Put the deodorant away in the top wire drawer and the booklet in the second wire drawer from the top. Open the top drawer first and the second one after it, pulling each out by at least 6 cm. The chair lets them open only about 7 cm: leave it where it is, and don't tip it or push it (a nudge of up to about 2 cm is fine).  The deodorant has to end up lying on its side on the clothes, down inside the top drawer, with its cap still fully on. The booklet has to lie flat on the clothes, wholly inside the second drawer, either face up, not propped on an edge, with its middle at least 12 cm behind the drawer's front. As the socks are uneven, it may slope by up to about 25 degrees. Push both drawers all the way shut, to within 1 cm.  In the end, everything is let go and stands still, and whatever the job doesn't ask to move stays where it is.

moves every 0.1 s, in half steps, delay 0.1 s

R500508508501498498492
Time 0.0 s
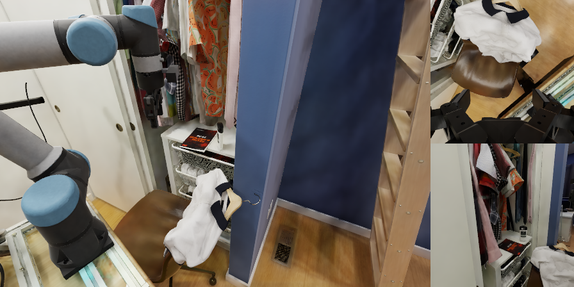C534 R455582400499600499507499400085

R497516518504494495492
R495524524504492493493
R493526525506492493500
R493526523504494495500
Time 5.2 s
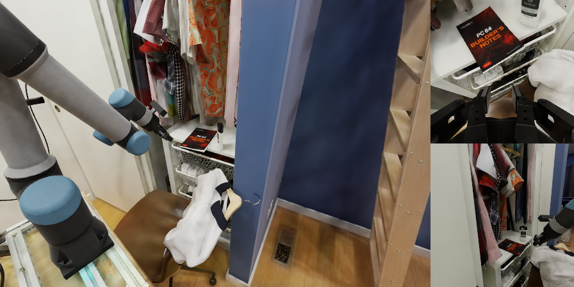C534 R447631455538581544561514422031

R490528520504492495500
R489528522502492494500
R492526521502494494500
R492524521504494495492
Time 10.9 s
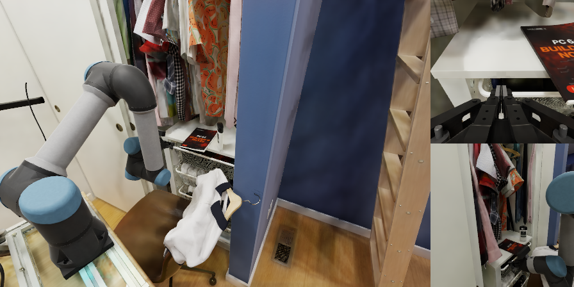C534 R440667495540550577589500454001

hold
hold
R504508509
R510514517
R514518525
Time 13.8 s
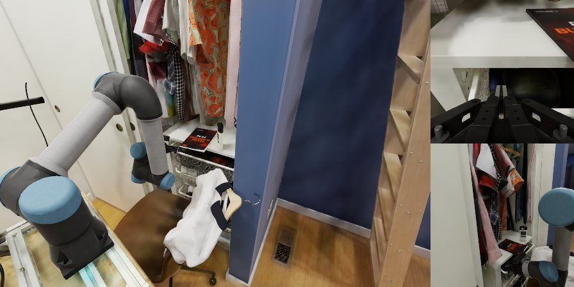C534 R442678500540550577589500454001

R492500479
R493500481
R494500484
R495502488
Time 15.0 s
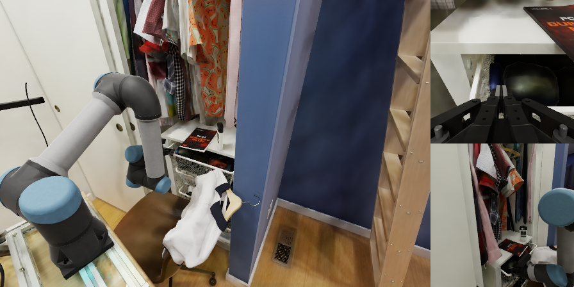C534 R438677493540550577589500454001

R496504491
R498504491
R498506491
R498506491
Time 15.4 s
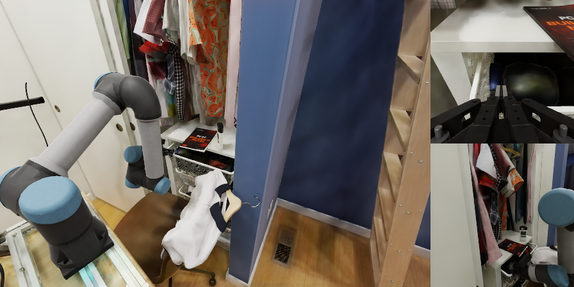C534 R438677493540550577589500454001

R496506491
R497506489
R497506489
R496506491
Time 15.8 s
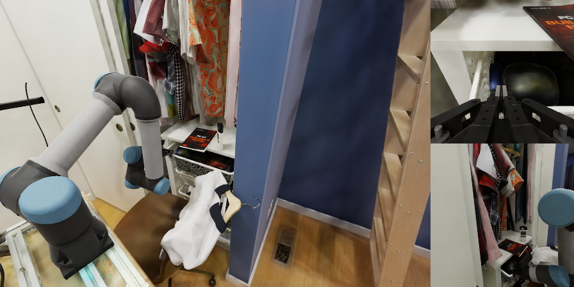C534 R438677492540550577589500454001

R498506491
R498506491
R498506491
R498506493
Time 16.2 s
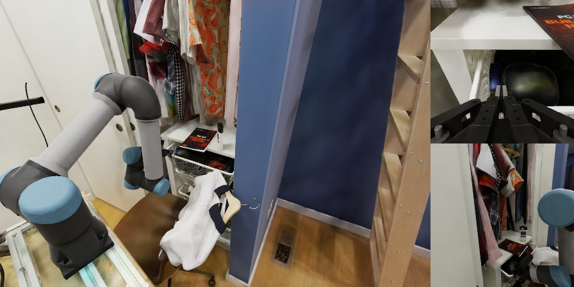C534 R437677491540550577589500454001

R499506496
R499506496
R499506496
R499506496
R499506496
R499506496
R499458489
R497410482
R503376476500498500499
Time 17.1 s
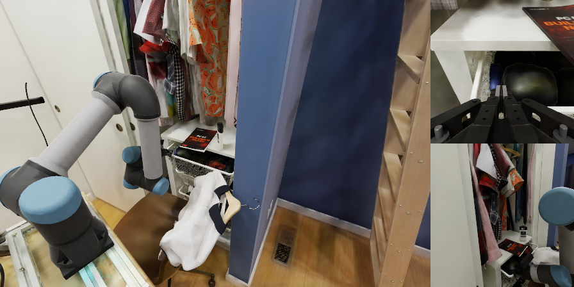C534 R437673490540550577589500454001

R509380478
R521418479502496501514
R523454484502496501507
R530482484502494501506
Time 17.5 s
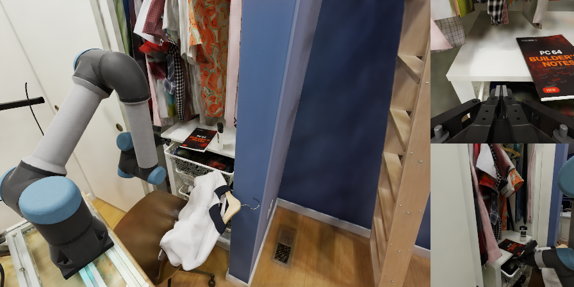C534 R438655486538550578590500456008

R529480486502496499495
R529478486502496499500
R529478486502496499500
R522482488
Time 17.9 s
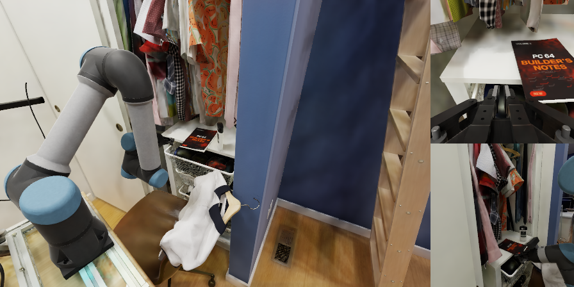C534 R443653484536549579591500459008

R524486488502496499510
R526490489502496499510
R535490485502494499510
R534492485502496499500
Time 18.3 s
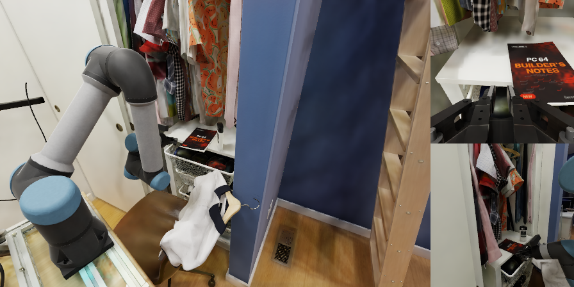C534 R447651482533549581592500462018

R534492485502496499500
R532492484502496499500
R534492483502494501500
R534492485502494501500
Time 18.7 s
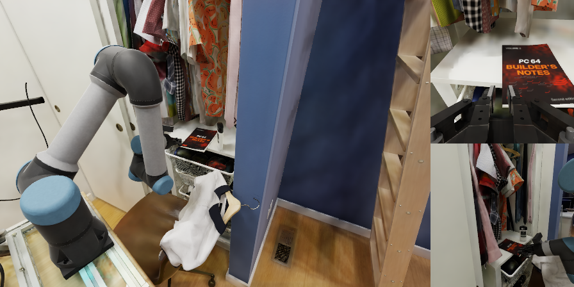C534 R452651479531548582594500465018

R524492490
R522494490502498499510
R525492486502496499510
R534492485502494499510
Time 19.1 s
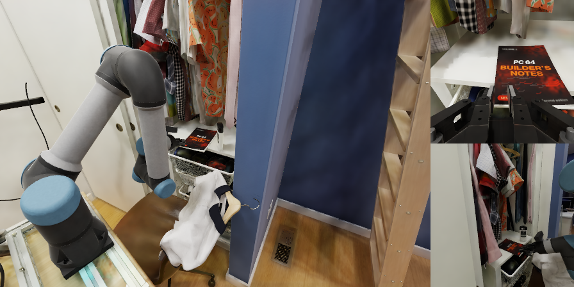C534 R456650477528547584595501468024

R532494484
R532494484502496499500
R534492485502496499500
R534492485502494499500
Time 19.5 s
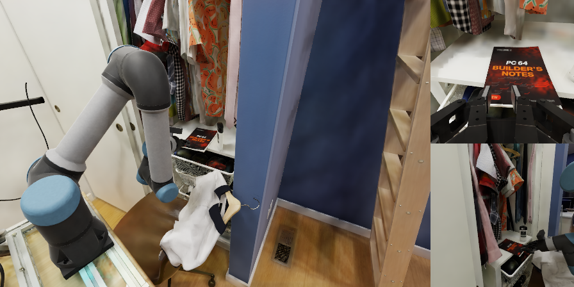C534 R461650474526546585596501471029

R534492485502494501500
R524494490
R524492490502498499510
R526492489502496499510
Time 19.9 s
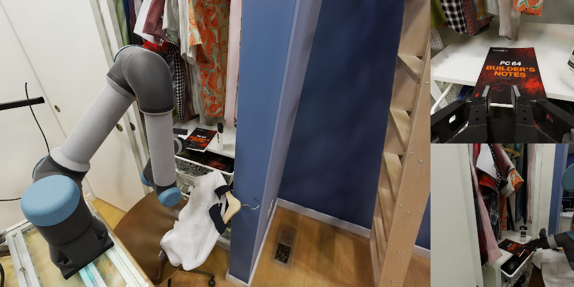C534 R466649472522545586597501474029

R535492485502494499510
R535492485502494499500
R535492485
R535490485502496499500
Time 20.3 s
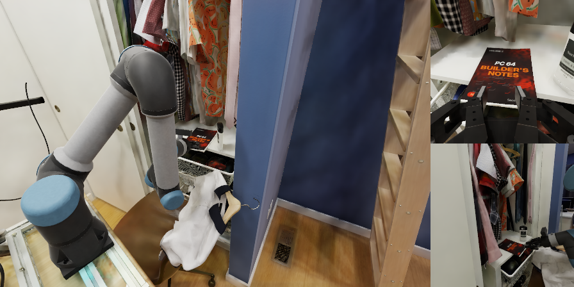C534 R470649470520544587597501478040

R535490485502494499500
R535490485502494499500
R524492490
R526492491502498499510
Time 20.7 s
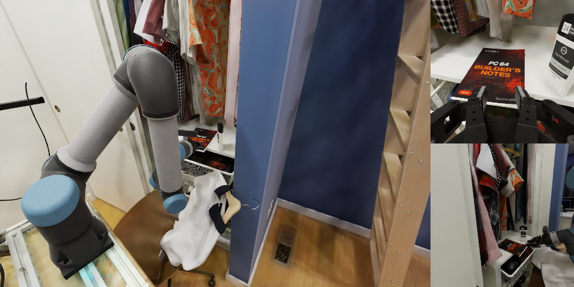C534 R475648467517544588598502481040

R528490489502496499510
R536490483502494499509
R534490483502494499500
R536490483503496497500
